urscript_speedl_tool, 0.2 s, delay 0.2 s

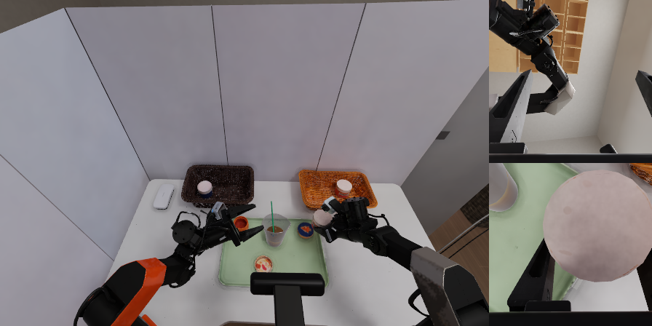R 257 735 419, -36 73 58, 85 0 52, 60. L 18 559 341, 94 -22 28, -26 -95 14, 89. Camera 858, -2 71 70, 100 2 0

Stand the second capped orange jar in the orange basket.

speedl(in_tool([0.082, 0.093, 0.036, -0.29, 0.01, 0.32]), a=5) # right
rq_move(126) # right
speedl(in_tool([0.000, 0.000, 0.000, 0.00, 0.00, 0.00]), a=5) # left
rq_move(18) # left
